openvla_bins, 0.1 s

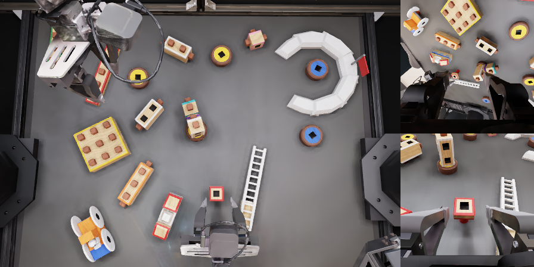R 39 148 639, 2 -79 62, 100 0 -4, 50. L -158 -84 507, 26 53 81, 24 -84 48, 55. Camera 712, 0 -14 -99

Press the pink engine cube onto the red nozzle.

135 132 112 115 140 115 228 142 119 137 133 131 118 255
